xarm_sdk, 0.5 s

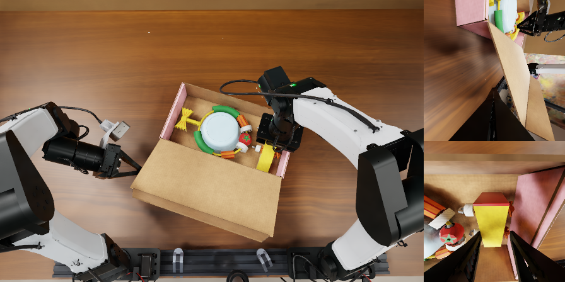R 292 -136 51, -6 -1 -100, -32 -95 3, 46. L 212 204 102, -15 -84 -53, -7 -52 85, 0. Camera 65 30 788, 30 0 -95, -1 -100 0
right.set_servo_cartesian([292.5, -136.0, 50.9, 178.1, 3.0, -19.1])
right.set_gripper_position(422)
left.set_servo_cartesian([212.3, 204.2, 102.2, 122.0, 0.9, -9.4])
left.set_gripper_position(0)

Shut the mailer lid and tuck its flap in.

right.set_servo_cartesian([333.7, -128.2, 110.9, 183.0, -2.9, -3.0])
right.set_gripper_position(226)
left.set_servo_cartesian([225.7, 177.9, 141.1, 122.3, -0.1, -5.1])
left.set_gripper_position(5)
